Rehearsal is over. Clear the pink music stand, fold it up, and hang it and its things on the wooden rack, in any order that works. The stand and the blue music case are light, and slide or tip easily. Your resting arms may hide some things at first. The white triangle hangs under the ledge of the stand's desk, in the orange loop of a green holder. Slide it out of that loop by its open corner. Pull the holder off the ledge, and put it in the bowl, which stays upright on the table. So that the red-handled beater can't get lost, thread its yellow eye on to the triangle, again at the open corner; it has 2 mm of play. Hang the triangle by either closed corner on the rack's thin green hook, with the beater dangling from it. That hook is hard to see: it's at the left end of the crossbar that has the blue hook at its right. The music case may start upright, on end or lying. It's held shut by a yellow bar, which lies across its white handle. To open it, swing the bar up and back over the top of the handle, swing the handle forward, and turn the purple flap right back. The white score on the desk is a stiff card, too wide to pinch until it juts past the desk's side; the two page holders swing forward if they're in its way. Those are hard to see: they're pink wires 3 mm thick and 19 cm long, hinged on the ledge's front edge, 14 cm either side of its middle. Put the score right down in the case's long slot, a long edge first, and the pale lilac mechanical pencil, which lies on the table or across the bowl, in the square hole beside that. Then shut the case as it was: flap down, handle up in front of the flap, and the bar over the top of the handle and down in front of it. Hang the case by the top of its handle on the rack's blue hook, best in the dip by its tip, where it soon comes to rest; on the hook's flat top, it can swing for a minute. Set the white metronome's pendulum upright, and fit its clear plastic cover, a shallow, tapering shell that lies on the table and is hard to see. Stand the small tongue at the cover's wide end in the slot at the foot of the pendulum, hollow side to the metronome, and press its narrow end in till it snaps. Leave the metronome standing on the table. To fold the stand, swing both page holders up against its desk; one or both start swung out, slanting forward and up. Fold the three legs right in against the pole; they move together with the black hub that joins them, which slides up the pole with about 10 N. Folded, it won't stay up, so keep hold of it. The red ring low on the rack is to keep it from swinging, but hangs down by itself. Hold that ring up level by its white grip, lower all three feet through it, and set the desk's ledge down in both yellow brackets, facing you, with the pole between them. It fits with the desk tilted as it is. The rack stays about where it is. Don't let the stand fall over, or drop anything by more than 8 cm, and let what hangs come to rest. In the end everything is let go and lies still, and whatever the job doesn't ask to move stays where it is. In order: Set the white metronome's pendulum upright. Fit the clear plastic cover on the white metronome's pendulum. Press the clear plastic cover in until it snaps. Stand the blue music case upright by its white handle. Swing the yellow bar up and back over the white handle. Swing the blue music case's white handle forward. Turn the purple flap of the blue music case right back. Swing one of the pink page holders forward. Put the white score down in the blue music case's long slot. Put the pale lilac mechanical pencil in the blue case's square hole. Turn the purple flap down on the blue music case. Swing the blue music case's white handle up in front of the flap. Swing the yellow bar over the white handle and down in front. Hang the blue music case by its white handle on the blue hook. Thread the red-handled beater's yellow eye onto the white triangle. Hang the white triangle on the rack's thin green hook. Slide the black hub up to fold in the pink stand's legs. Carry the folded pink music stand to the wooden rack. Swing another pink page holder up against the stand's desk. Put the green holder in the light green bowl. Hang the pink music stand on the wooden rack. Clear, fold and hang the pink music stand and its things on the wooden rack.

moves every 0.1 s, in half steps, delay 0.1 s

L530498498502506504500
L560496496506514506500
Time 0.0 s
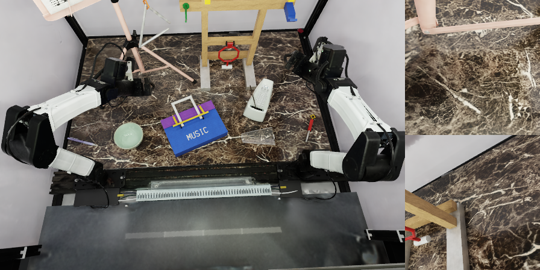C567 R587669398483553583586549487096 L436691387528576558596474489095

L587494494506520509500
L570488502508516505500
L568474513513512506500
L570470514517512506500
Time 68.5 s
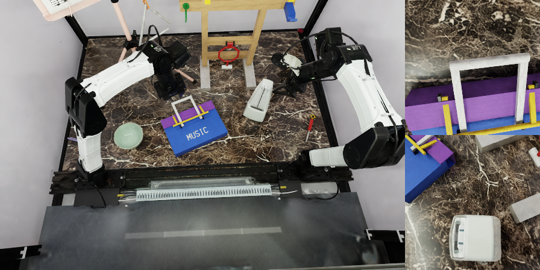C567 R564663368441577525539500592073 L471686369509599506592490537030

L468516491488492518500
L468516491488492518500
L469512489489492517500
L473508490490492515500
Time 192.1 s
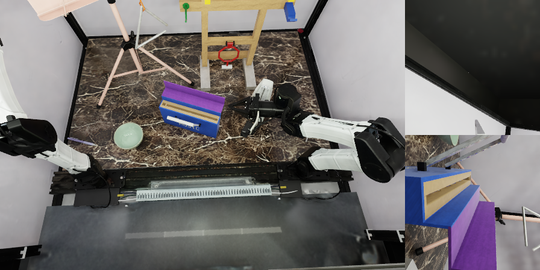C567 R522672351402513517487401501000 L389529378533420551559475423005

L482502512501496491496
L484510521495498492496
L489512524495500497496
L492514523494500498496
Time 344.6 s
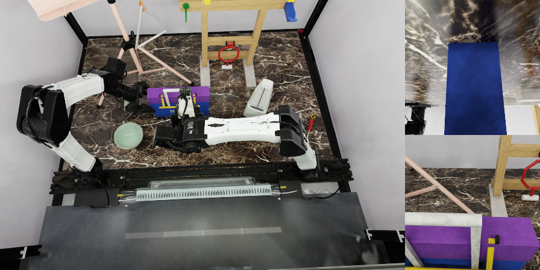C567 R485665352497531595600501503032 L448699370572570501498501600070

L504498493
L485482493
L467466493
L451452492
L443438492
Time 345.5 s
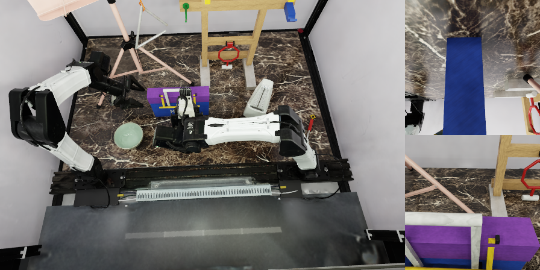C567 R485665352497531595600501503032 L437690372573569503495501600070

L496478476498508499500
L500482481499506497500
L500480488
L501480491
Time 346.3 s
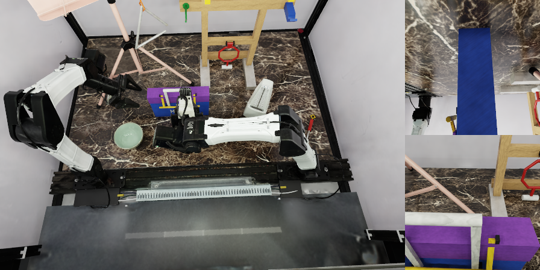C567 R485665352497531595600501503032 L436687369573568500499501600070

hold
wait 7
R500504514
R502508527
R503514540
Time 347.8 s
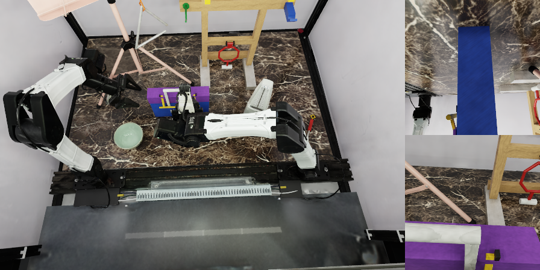C567 R485670359500531595600495501032 L435686369573568500499501600070

R498486518497496512500
R500484514497496512500
R503484514498496511500
R504484517498498511500
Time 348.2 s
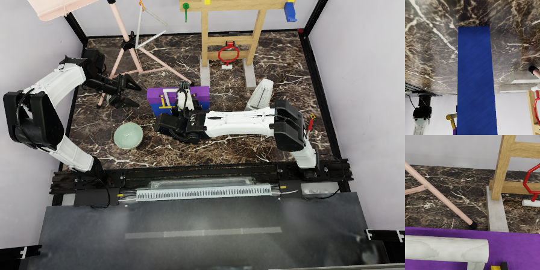C567 R485672362500531595600495502032 L435686369573568500499501600070

R506484520498498511500
R504484519497498512500
R506486513496498509500
R506484506496498509500
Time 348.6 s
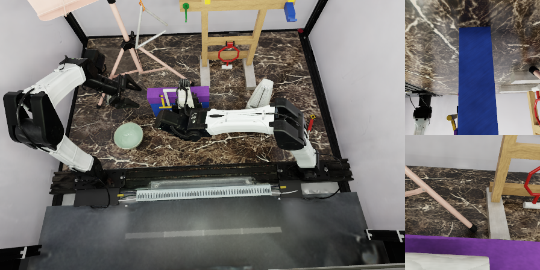C567 R485672365500531595600495502032 L435687369573568500499501600070

R504482500498498511500
R503482499498498511500
R503482499498498511467
R504482500498498511467
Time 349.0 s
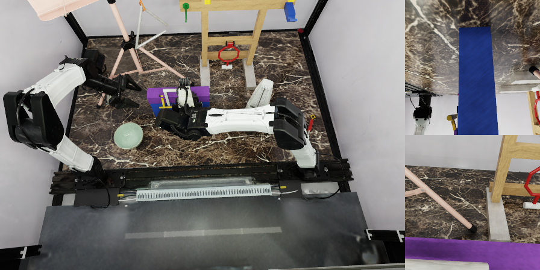C567 R485672366500531595600495502026 L435687369573568500499501600070

R504482500498498511481
R506488499497498505490
R503486499500498504490
R500486500501500503490
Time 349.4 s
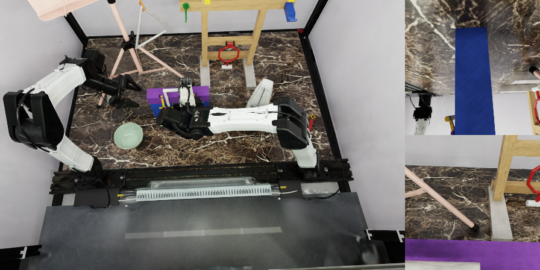C567 R485672366498533594600498503010 L435687369573568500499501600070

R500488500
R500488500
R500488500
R500488500
R499488502
R501488503
R501488503
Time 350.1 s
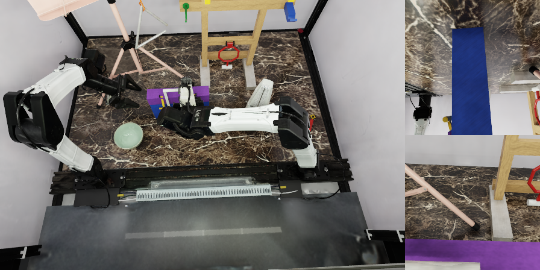C567 R485672365497534594600498504010 L435687369573568500499501600070

R499490502
R499490502
R499492502
R499492502
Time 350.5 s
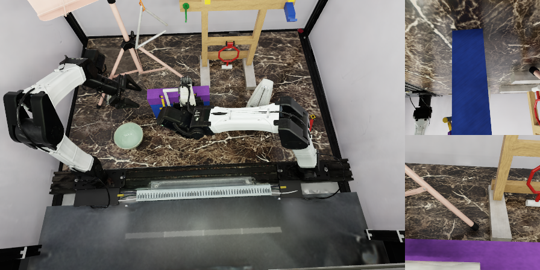C567 R485671365497534594600497504010 L435687369573568500499501600070

R499494502
R499494502
R499494502
R499494502
R499494502
R499494502
R499494502
R499496502
hold
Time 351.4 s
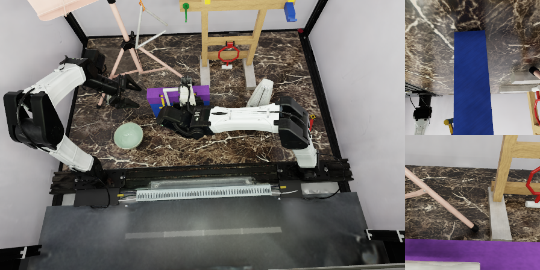C567 R485671366498533594600498503010 L435687369573568500499501600070

hold
hold
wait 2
R500478500
R501454498
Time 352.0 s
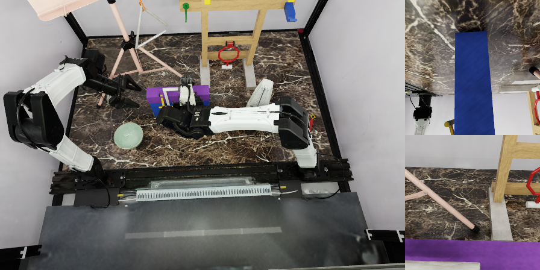C567 R485670366497533595600499503010 L435687369573568500499501600070

R514436511493498500490
R531434522486496496490
R555454540484496492490
R570472554480496490490
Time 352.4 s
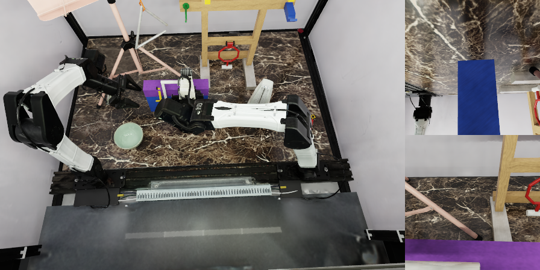C567 R486660367497532595600504502010 L435687369573568500499501600070

R563492553482494488490
R561512549484494485490
R553526544485492483490
R542534539485492486490
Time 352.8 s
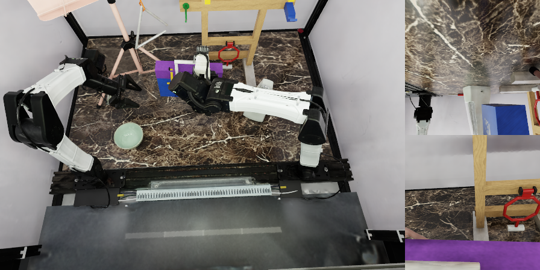C567 R498651378501535594600504497010 L435687369573568500499501600070

R544526543488492490490
R549516546489492495490
R545512541491490496490
R547508542491490496490
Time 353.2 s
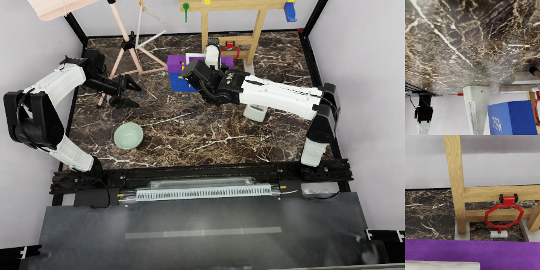C567 R508650385505536593600500494010 L435687369573568500499501600070

R547506542492488497490
R537514538491486496490
R542518539491486496490
R543516540491484496490
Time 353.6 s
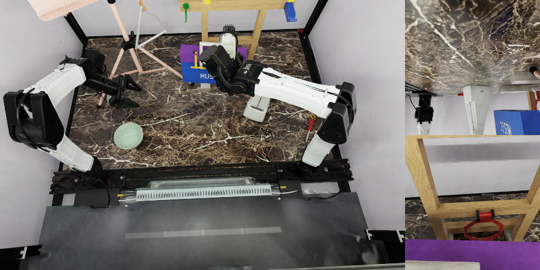C567 R520646392508536593600500491010 L435687369573568500499501600070

R538518534489484498490
R543516533491484499490
R545512529493482500490
R539516525493482500490
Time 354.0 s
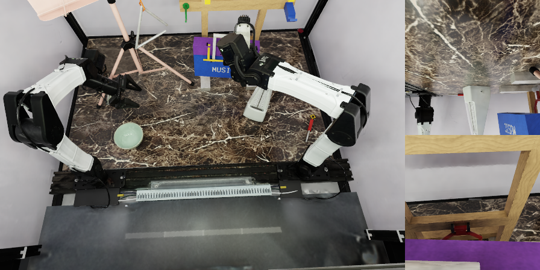C567 R531644398510537592599499489010 L435687369573568500499501600070

R544516521493482500490
R546514518493484500490
R539520513493482500490
R544518509493484500490
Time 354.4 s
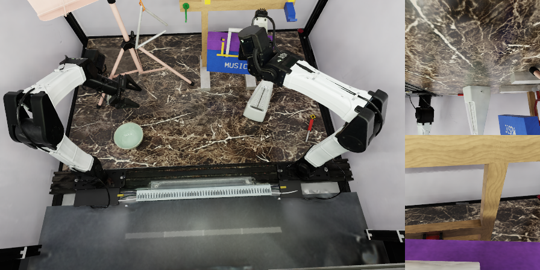C567 R544642401512537592599499487010 L435687369573568500499501600070

R544518505493484500490
R538520503493484503490
R542518501493486503490
R543518499493486503490
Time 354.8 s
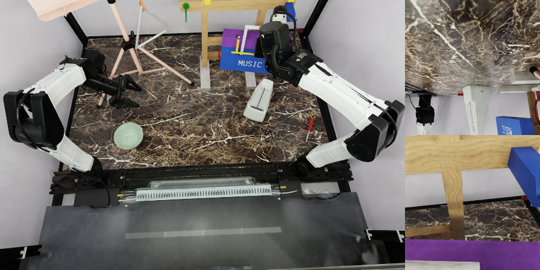C567 R557640401515537592599499484010 L435687369573568500499501600070

R536522499493484500490
R542520498491484499490
R543520497491484499490
R536522499490482501490
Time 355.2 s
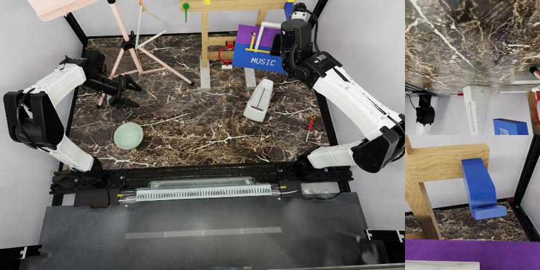C567 R570636399518536592598500480010 L435687369573568500499501600070

R544510502488476500490
R548498507487470499490
R535490527478456498490
R517476544472444499490
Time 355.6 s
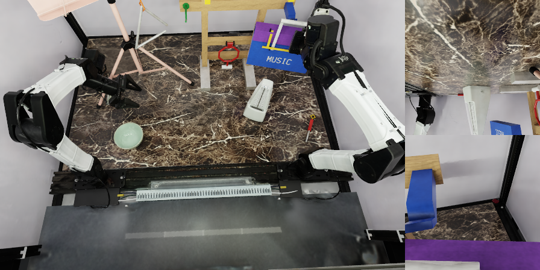C567 R585633397521538590597499478010 L435687369573568500499501600070

R476478544477444502490
R448502540483448504490
R440514530493460507490
R445516526497468508490
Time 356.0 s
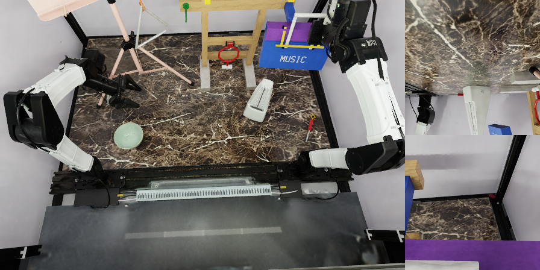C567 R592629400513546588599496488010 L435687369573568500499501600070

R450514525497472508490
R455514526498474506490
R460512524498478506490
R465506518500480507490
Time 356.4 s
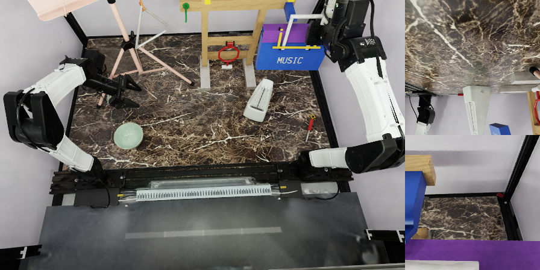C567 R589630401507548587600496494010 L435687369573568500499501600070

R472496510503486507490
R481488504506490506490
R487488501504494505490
R496492500
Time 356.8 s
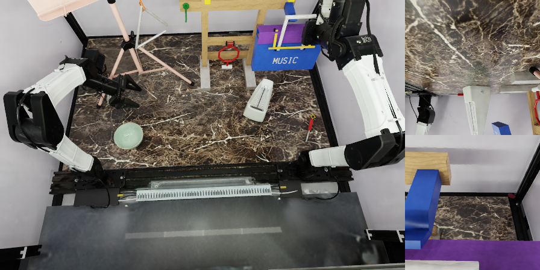C567 R586631403501549587600498500010 L435687369573568500499501600070

R501496498
hold
hold
hold
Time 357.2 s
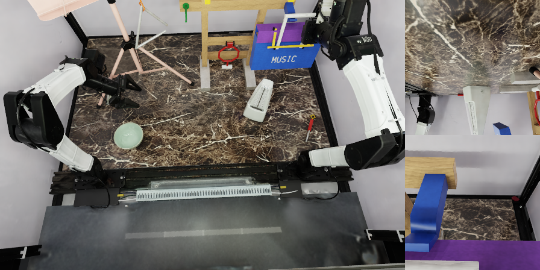C567 R585631403499548588600499502010 L435687369573568500499501600070

hold
R497510508
R494518520
R495518530
R497518538
R496514543
R497506541
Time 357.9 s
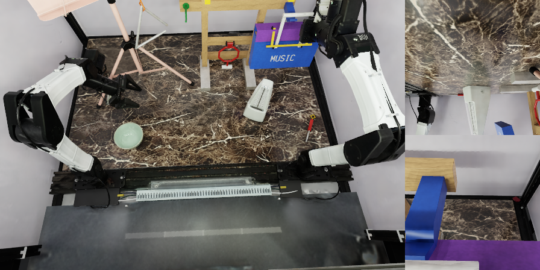C567 R584633406499549587600499502010 L435687369573568500499501600070

R498496539
R501494536
R500498529
R501508520
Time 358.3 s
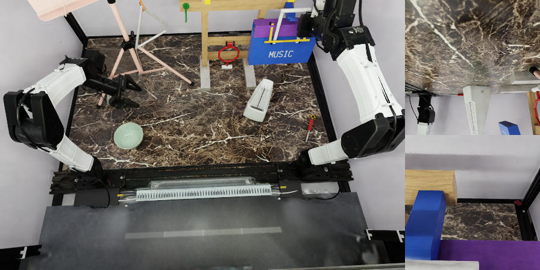C567 R584632412499548587600499502010 L435687369573568500499501600070

R502516511
R503518507
R502526504
R504532505
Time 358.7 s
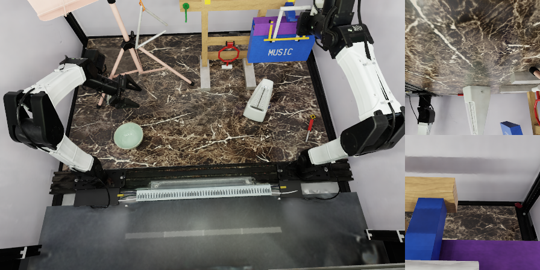C567 R583632413499548588600500502010 L435687369573568500499501600070

R502534504
R503532502
R503526499
R504522498
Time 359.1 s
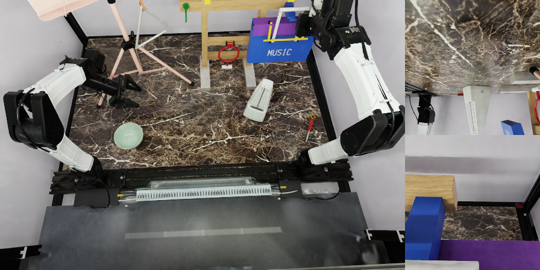C567 R583634414499547588600500502010 L435687369573568500499501600070

R504522498
R504524498
R505522496
R505512496
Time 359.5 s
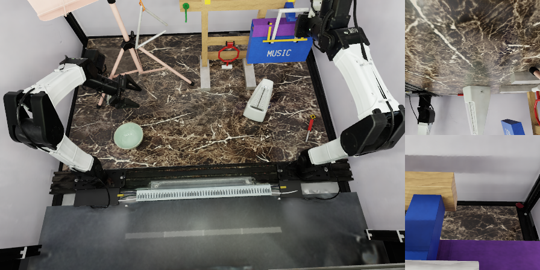C567 R583635414499548588600500502010 L435687369573568500499501600070

R504500498
R504494498
R502494497
R501494498
R501494498
R501494498
R501496498
R501496498
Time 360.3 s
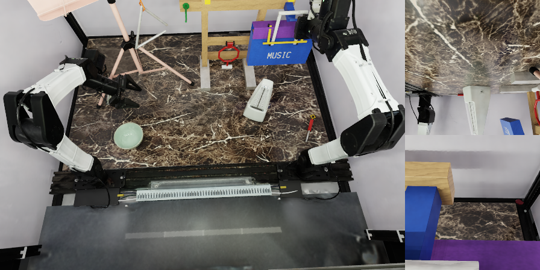C567 R584637414499549587600499501010 L435687369573568500499501600070

hold
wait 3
R499506502
R499510502
R499514502
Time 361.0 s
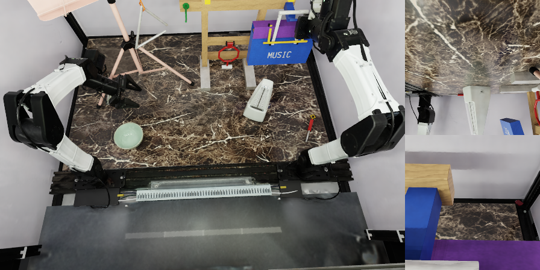C567 R584636414499548588600499501010 L435687369573568500499501600070

R500520500
R500520500
R500518500
R499514502
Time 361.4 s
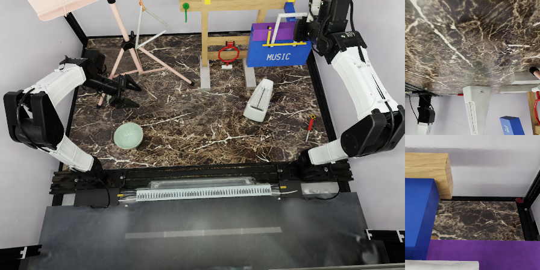C567 R584639414499549587600499501010 L435687369573568500499501600070

R499514502
R499520502
R500524500
R500524500
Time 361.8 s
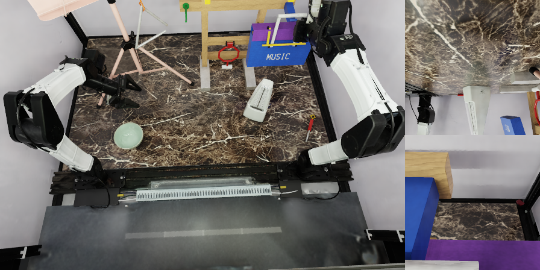C567 R584639414499547588600500501010 L435687369573568500499501600070

R500524500
R500522500
R500522500
R500500500500500500490
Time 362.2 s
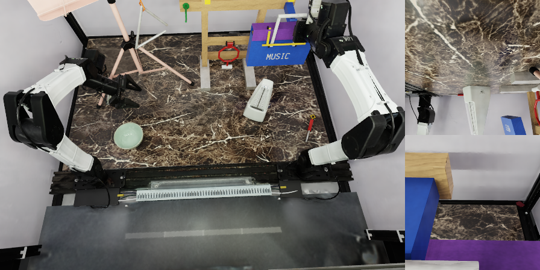C567 R584639414499546589600500501010 L435687369573568500499501600070

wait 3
R500502500
R500504500
R500504500
R500504500
R500504500498500499516
R500504500498500499516
R500504500498500499515
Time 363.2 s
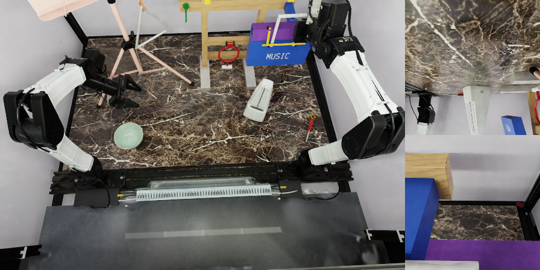C567 R584639414499544590600500501017 L435687369573568500499501600070

R499512497
R499514497
R499514497
R499506483
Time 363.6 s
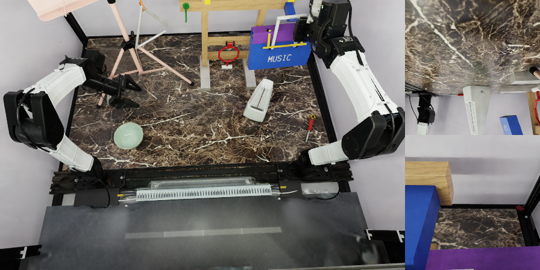C567 R584638414499543590600500501025 L435687369573568500499501600070

R501500469
R501492458
R499490450494500498500
R498496451493500500500
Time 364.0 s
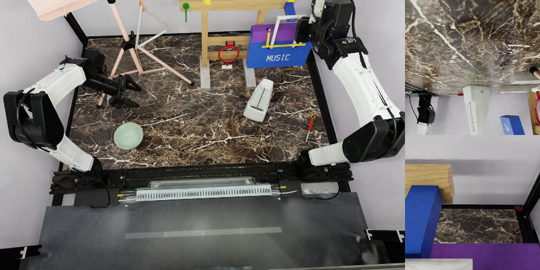C567 R584635411499542591600500501025 L435687369573568500499501600070

R499506457491500499500
R499518464487500499500
R497530475485500497500
R497534479485500497500
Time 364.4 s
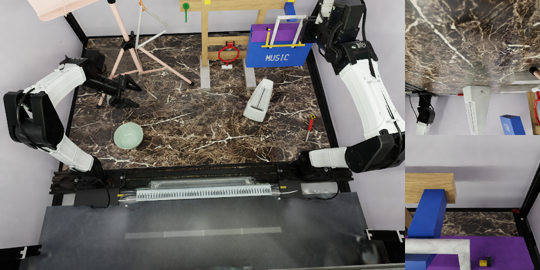C567 R585630406499539592600502501025 L435687369573568500499501600070

R496530481485500497500
R495526478488500497500
R496522476488500497500
R495518475488500497500
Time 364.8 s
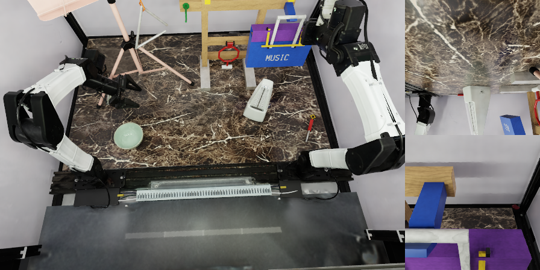C567 R585630404499541591600502501025 L435687369573568500499501600070

R496522481488500497500
R494526487488500497500
R495526492489500498500
R495524492491500496500
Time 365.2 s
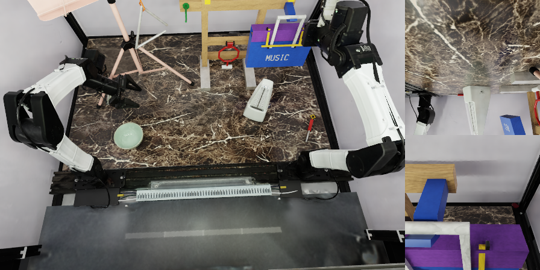C567 R585630402499542591600502501025 L435687369573568500499501600070

R495524492491500496500
R495524492491500496500
R496522495491500496500
R498520496492500497500
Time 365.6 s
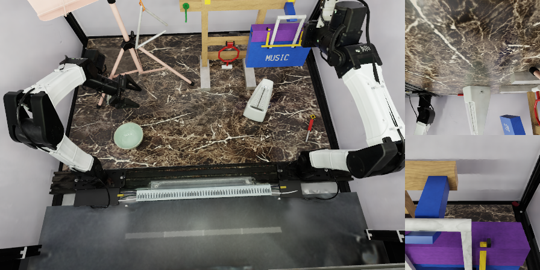C567 R585630401499543590600501501025 L435687369573568500499501600070

R500516500494500498500
R502510501
R501506503
R500502504
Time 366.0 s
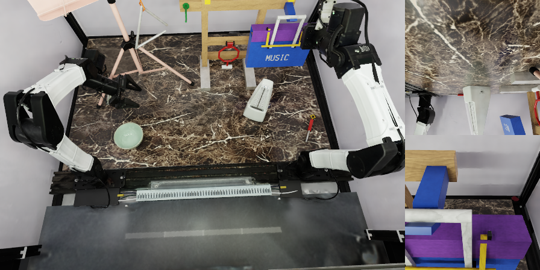C567 R585632400499545589600500501025 L435687369573568500499501600070

R500502504
R500502504
R500502504
hold
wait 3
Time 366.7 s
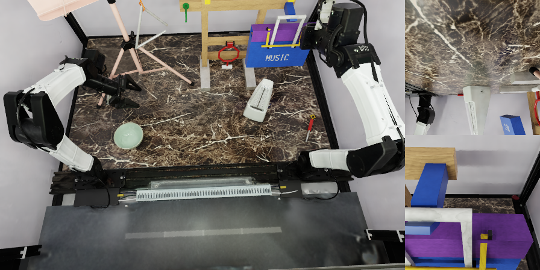C567 R585633400499546589600500501025 L435687369573568500499501600070

R500496500
R500496500
R500496500
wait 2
R500496500
hold
R509518482494502501500 L502494501509504504500
R519540463489504502500 L501490503518510505500
R529560445483504501500 L502486504527514506500
R525546450484504502500 L504484505526512505500
R528544446484506502500 L507478504532514506500
R526552445483506504500 L507476504534516506500
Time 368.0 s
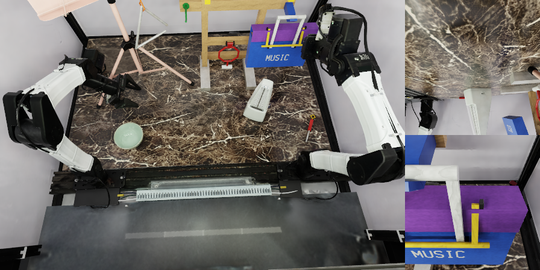C567 R588640395501551586600500499025 L435687370572569502501496600070

R532574435478508505500 L507474504539520506500
R526558445481506504500 L508478503533518505500
R526554445482508505505 L508480503533518507500
R522556443482508505505 L508480503535518508500
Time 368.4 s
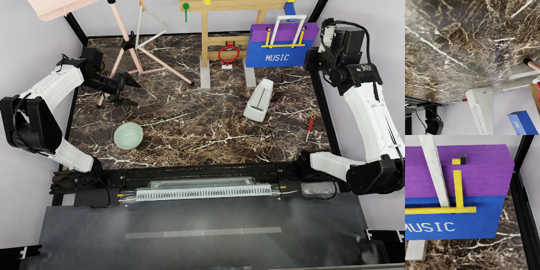C567 R592647387503557582600500496026 L435684370571571506507484598070

R529574433478510505500 L508476503540520509500
R523558446481508504500 L507478504534516506500
R523556446481508504500 L506476506534518506500
R522560443481510504500 L507478507535518508500
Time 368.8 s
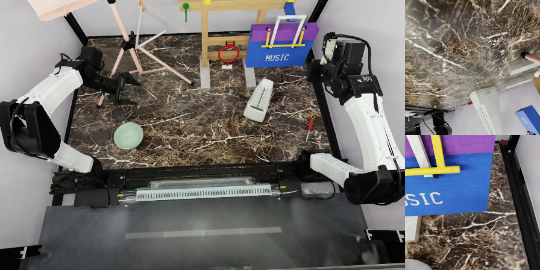C567 R595655380505563578600501493029 L435683371569572510514473595070

R527576432478512505500 L507476507540520509500
R520560444481510504500 L508476505535516508500
R520558444482510505500 L508474505536516507500
R521562442481512507500 L507474507538518508500
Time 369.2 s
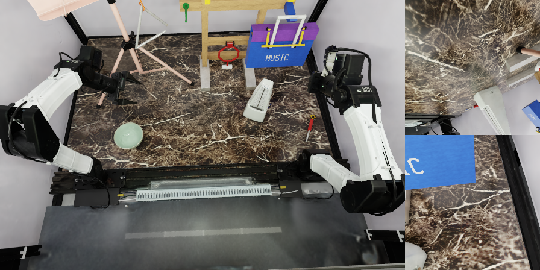C567 R599663373508568573599501488029 L435681371567572514520463591070

R526578431477514506500 L509474508541520510500
R518560443480512506500 L507478507535516508500
R515560443481512504500 L508476510537516509500
R516564442480514506500 L508474510537518509500
